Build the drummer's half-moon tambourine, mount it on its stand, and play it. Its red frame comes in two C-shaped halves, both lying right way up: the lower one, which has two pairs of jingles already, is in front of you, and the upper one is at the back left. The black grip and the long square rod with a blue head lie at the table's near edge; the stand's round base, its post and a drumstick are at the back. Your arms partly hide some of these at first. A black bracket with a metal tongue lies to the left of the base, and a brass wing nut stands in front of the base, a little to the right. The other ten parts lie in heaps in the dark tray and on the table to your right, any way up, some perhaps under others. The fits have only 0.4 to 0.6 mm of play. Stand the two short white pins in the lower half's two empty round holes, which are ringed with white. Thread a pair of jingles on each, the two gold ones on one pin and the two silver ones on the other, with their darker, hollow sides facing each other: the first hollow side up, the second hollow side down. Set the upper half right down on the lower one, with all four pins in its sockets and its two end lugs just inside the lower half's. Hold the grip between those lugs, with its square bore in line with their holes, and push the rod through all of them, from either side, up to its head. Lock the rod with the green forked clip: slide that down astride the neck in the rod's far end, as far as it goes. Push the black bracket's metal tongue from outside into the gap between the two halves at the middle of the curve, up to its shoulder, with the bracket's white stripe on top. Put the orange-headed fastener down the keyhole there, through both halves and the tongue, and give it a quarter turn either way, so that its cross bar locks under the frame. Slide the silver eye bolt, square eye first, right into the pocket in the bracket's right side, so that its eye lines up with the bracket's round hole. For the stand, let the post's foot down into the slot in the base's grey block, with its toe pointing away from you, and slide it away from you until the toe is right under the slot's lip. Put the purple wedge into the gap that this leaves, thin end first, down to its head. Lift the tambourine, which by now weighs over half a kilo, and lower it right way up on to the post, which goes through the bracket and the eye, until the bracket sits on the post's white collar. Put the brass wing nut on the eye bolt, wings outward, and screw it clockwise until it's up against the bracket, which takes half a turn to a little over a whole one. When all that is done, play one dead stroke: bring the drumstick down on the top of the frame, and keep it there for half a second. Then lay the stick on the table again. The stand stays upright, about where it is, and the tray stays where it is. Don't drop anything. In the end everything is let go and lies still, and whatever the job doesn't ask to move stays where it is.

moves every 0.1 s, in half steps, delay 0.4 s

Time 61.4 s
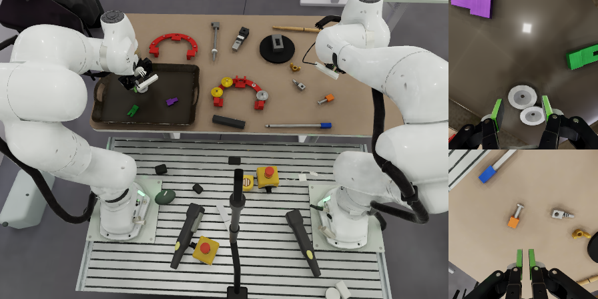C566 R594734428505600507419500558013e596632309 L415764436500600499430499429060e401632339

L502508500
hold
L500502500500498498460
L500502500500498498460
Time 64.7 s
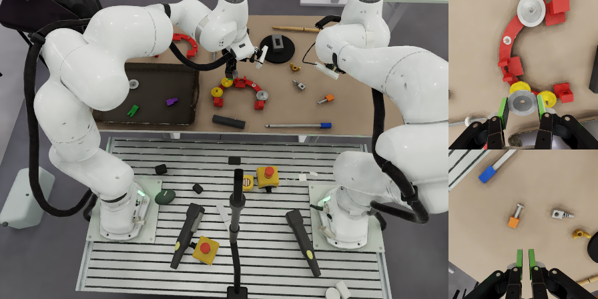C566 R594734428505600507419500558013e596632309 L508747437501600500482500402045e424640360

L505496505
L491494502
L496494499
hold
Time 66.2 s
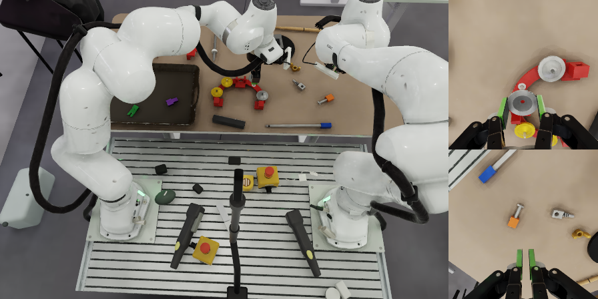C566 R594734428505600507419500558013e596632309 L527755437500600499496499400045e436649370

L502510502
L502512502
L502518502
L502518502
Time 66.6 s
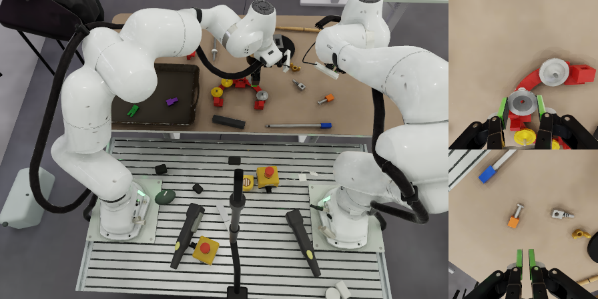C566 R594734428505600507419500558013e596632309 L527758437500600499496499400045e436650371

L502516502
L502514500
L502516502
L502512502
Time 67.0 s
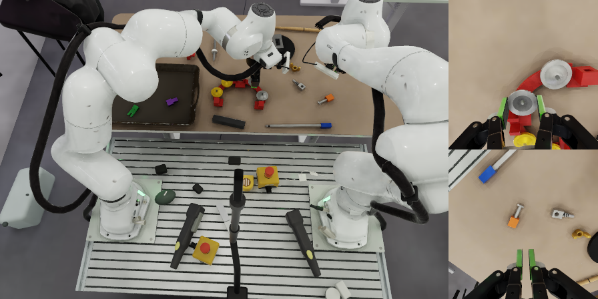C566 R594734428505600507419500558013e596632309 L527761438500600499496499400045e437651372

L502508502
L502504500
L502504500
L500504502
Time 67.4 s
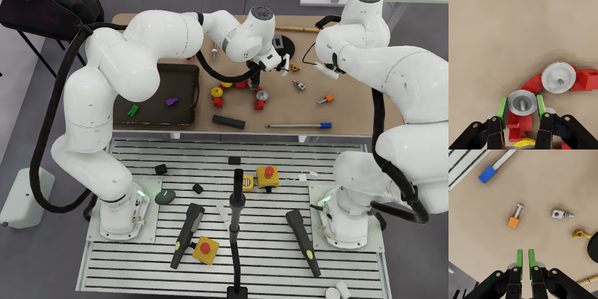C566 R594734428505600507419500558013e596632309 L527764438500600499496499400045e437651373

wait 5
L502500500500500500514
L502500500500500500508
L500500500500500500508
hold
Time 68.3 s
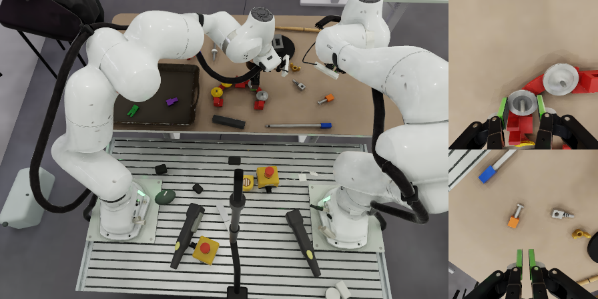C566 R594734428505600507419500558013e596632309 L527765438500600499497499400045e438652373

hold
hold
L500486500
L500474500
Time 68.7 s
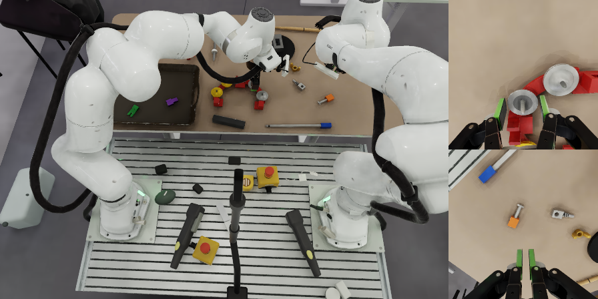C566 R594734428505600507419500558013e596632309 L527765438500600499497499400053e438652373

L486454499500502502507
L472444496498504502507
L431456497498508502505
L396474498498512502500
L378490498498512500500
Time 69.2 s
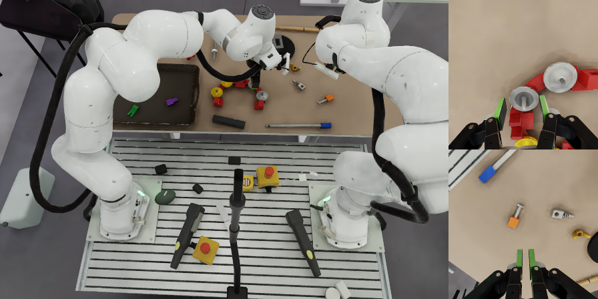C566 R594734428505600507419500558013e596632309 L527763438500600500497500400053e437651372

L384488497498512498500
L384492496498510498500
L384494497497508497500
L384498499497508497500
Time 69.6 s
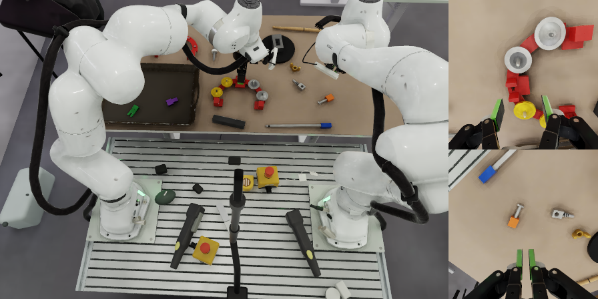C566 R594734428505600507419500558013e596632309 L510753439498600499490499401060e428643365

L385498500498510498500
L386500498498510498500
L384502497498508498500
L385504500499508496500
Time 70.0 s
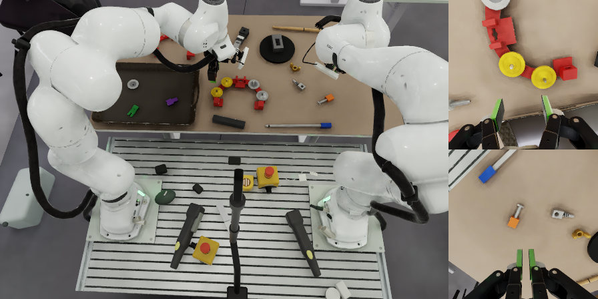C566 R594734428505600507419500558013e596632309 L488752439498600498484498401060e419637356

L385506500499508496500
L386506498499506494500
L387508500499508494500
L388512498499508494500
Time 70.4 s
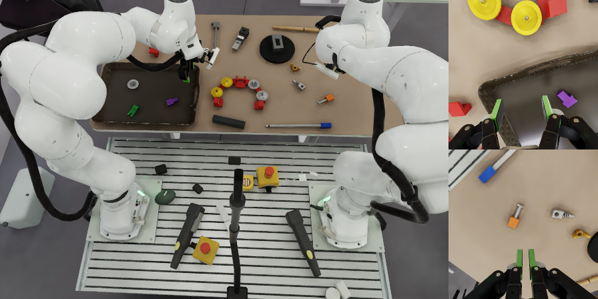C566 R594734428505600507419500558013e596632309 L460752439499600496476496403060e411633347

L387514500499508494500
L389516501502508492500
L387518500502508492500
L410518499502508492500
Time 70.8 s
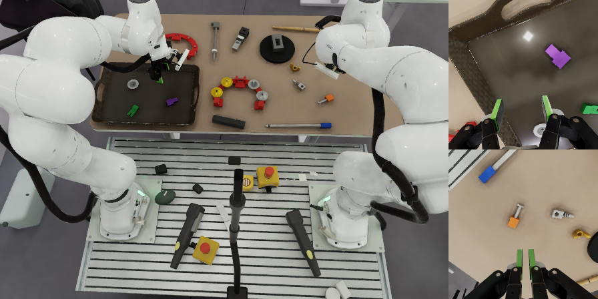C566 R594734428505600507419500558013e596632309 L435753440502600496471496404060e405632341

L432514502501508494500
L473508502
L494504501
L506500501
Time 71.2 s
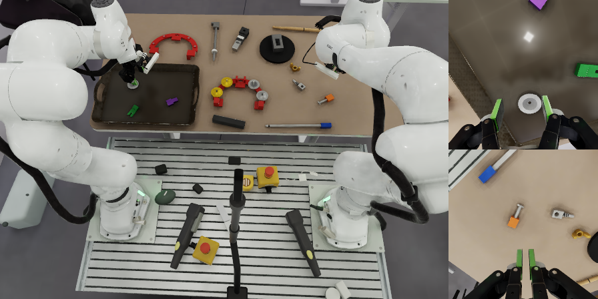C566 R594734428505600507419500558013e596632309 L411757440506600496466498406060e401632339

hold
hold
hold
hold
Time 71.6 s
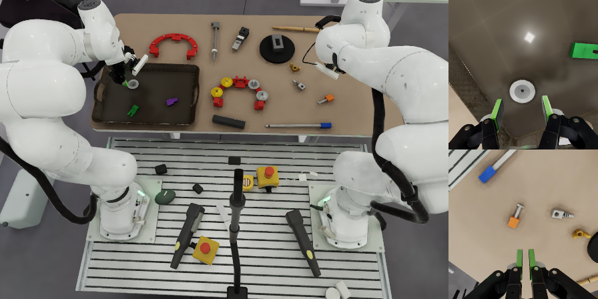C566 R594734428505600507419500558013e596632309 L405758440507600496463499407060e400632340

L500512500
L500522500
L502530500
L502524500500498500500
L502516500
L502514500
L502512500
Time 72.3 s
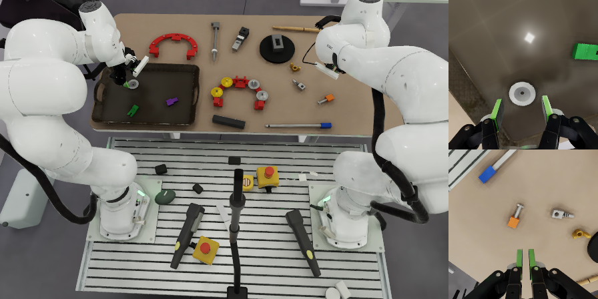C566 R594734428505600507419500558013e596632309 L405761440508600496463499407060e400632342

L502514498
L502514498
L502512500
L502506500
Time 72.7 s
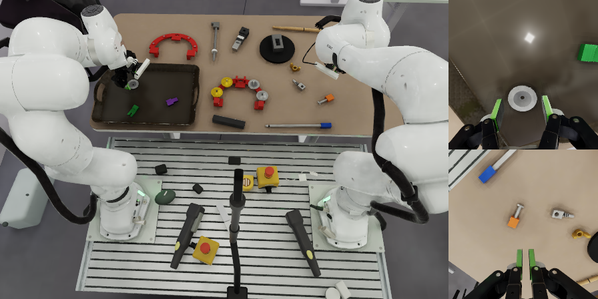C566 R594734428505600507419500558013e596632309 L405765440508600496464499407060e401632344

hold
L502500500500500500460
L502500500500500500460
L502500500500500500460
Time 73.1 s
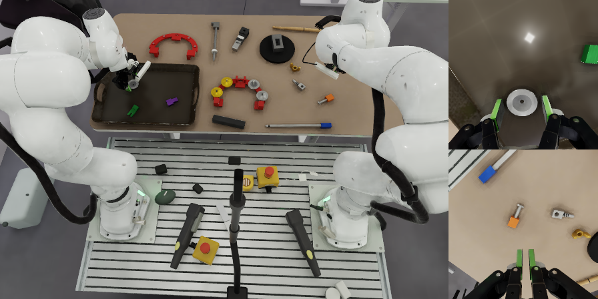C566 R594734428505600507419500558013e596632309 L405767440508600496464499407060e401633346

L500500500500500500460
L500500500500498500460
L500500500500500500460
L500500500500500500460
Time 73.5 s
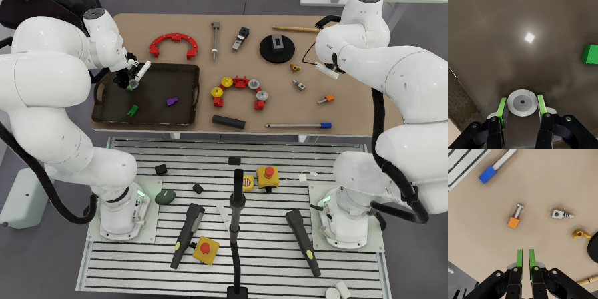C566 R594734428505600507419500558013e596632309 L405767440508600496464499407047e401633346

hold
R496498501499506504540 L500484500
R489494504496512507540 L500470500
R476488509488526518540 L522446501496496491490
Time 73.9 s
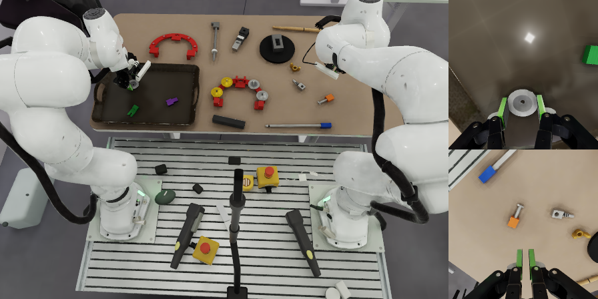C566 R594734428505600507419500558013e596632309 L405767440508600496464499407045e401633346

R465484513482538527540 L543434501491494484490
R459482520479540530531 L580434509487490473490
R457482517479542530523 L599442513483488464490
R452484516475544529515 L611450518484490460490
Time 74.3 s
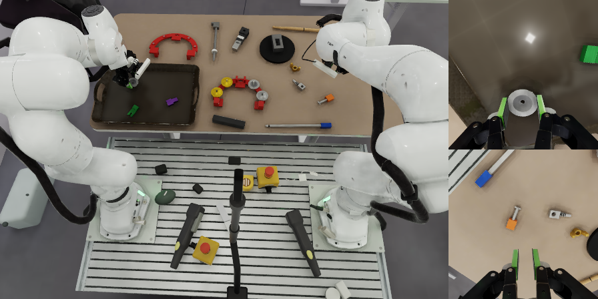C566 R592733428501600505424498564028e597632311 L406763440509600496465500406045e401632344

R453484519473542529506 L606454521486492462490
R450486522471542529500 L608454519488490463490
R448486522471542529500 L611454518490492461490
R447488519470540526500 L611458518490494461490
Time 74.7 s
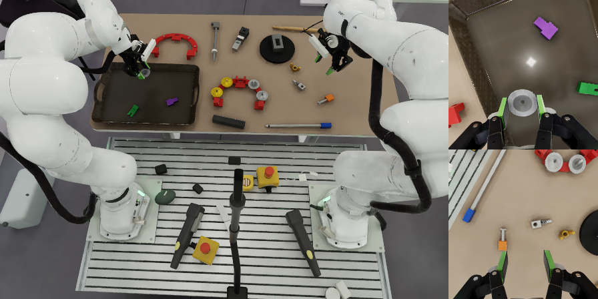C566 R583730432479597493449495586062e600630321 L423750442531594488472497404045e401632343

R446488521468538526500 L613460518490492461490
R446490523464538525500 L612462520492492459490
R446490523464538527500 L611462518495492458490
R444490523464536527500 L611462518495492458490
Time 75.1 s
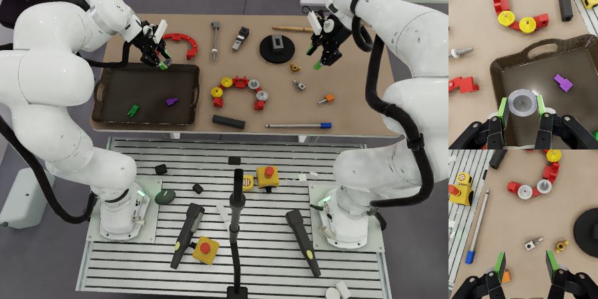C566 R573727436455588484479507598065e603630332 L447740446557581484478496403045e403633349

R442490522462534525500 L614462521495492456490
R442492524460532524500 L615464519496492454490
R442492524458532524500 L613466518498490454490
R442494522458530526500 L613464518498488453490
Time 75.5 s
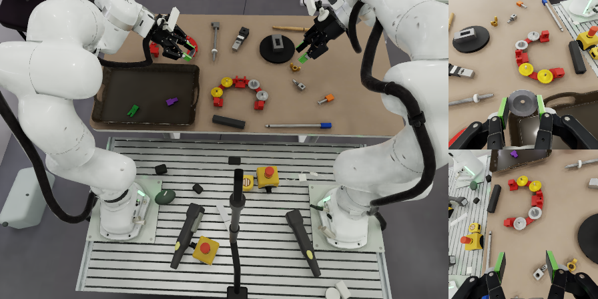C566 R561725440433572480504531595065e605632343 L471732449579559484482496402045e406635356

R442492522458528526500 L613462518499488449490
R440494524458528526500 L591472515499488455490
R440494524456528525500 L569480513499490465490
R440494520456526525500 L532484505501496484490
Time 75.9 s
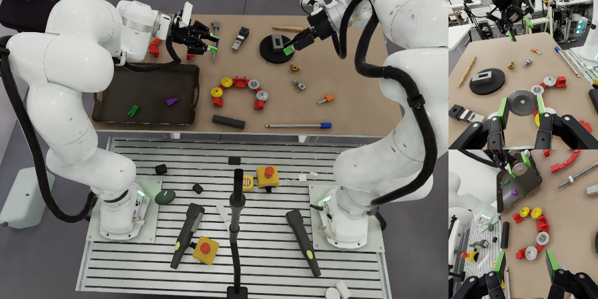C566 R548723445416551480518560578065e607635352 L495724453595529488488498401045e411638363

R443494518455524527500 L508492502
R445494519455522527500 L493498503
R445494519455522529500
R450494516460518526500
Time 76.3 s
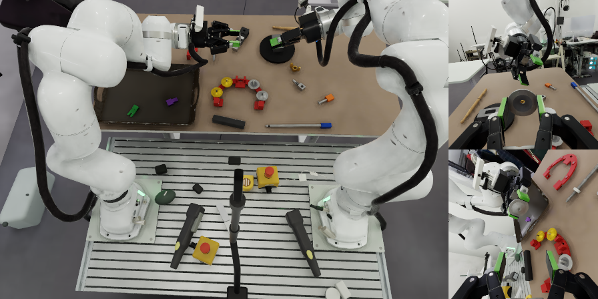C566 R537722450406530485518583553065e608637358 L512719455600501495495499400045e415642370

R456496513467516521500
R473496511477510513500
R483498504486506507500
R494500501493502503500
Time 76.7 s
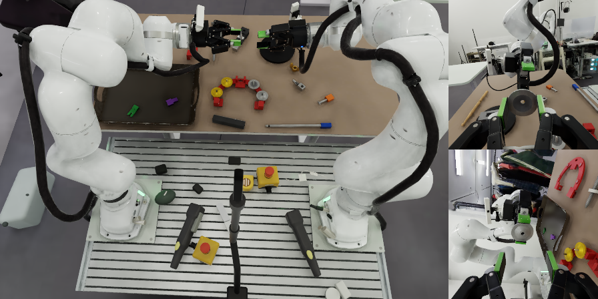C566 R524720454400504497504599516065e607640365 L513718456600500496496500400045e416643371

hold
hold
hold
hold
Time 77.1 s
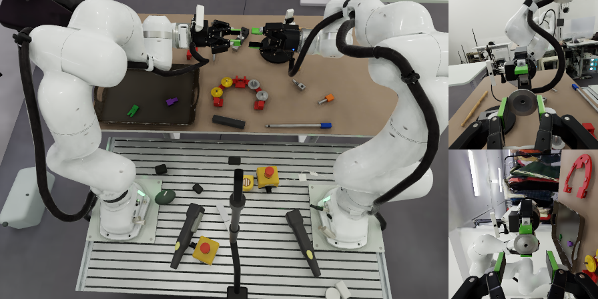C566 R519719456400495504495600501065e606642367 L513718455600500495495500400045e416643371

hold
R494502501
R487500501
R477498501500500502500
R475498503
R477500503
R489500504
R491498502502500502500
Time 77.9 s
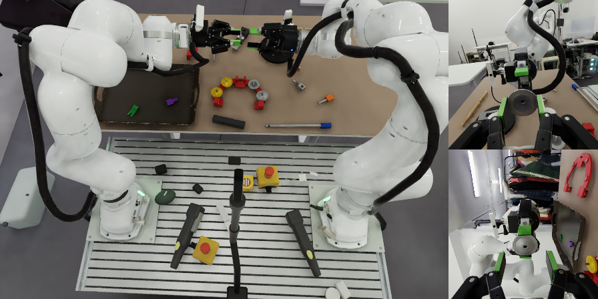C566 R518719456400495504495600501065e606642367 L513718455600500495495500400045e415643371

R489500502
R484498501
R487498501
R491498502
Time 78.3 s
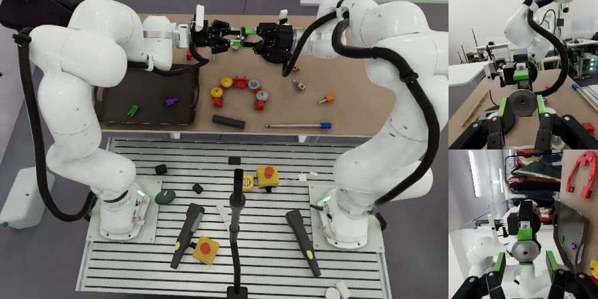C566 R513719456400494504494600501065e605642368 L513718455600500495495500400045e415642371

R491498502
R493498503
R496500501
R500500502500500500460
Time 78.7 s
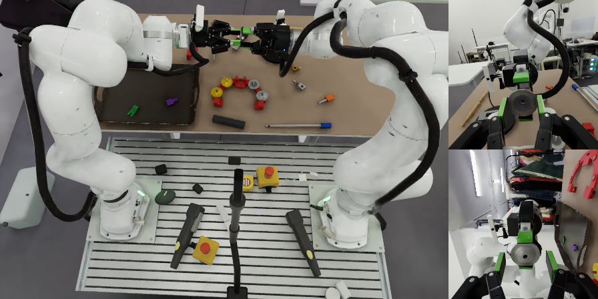C566 R511719456400493504493600501065e604643369 L513718455600500495495500400045e415642371

R500500500500500500460
R500500502500500500460
R500500500500500500460
R500500500500500500460
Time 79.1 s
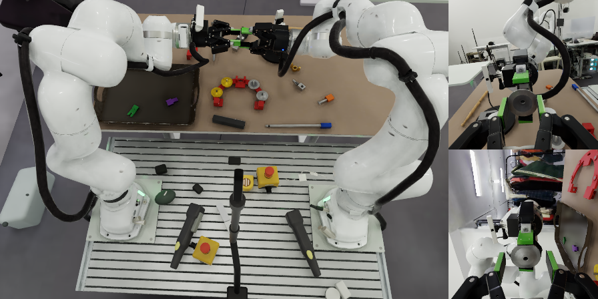C566 R510719456400493504493600501065e604643369 L513718455600500495495500400045e415642371

R500500500500500500460
R500500500500500500460
hold
L502500500500500500516
